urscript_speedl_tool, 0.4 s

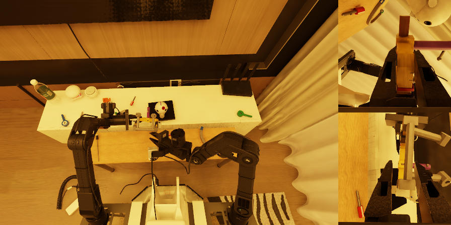R -83 769 258, -75 40 53, 2 -78 62, 25. L -166 856 387, 97 21 14, 8 -77 64, 18. Camera 982, 0 89 45, 100 0 0

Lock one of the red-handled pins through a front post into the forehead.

speedl(in_tool([-0.060, -0.055, -0.034, 0.36, 0.11, -0.08]), a=5) # right
rq_move(190) # right
speedl(in_tool([-0.009, 0.120, 0.015, -0.04, 0.05, 0.26]), a=5) # left
rq_move(255) # left
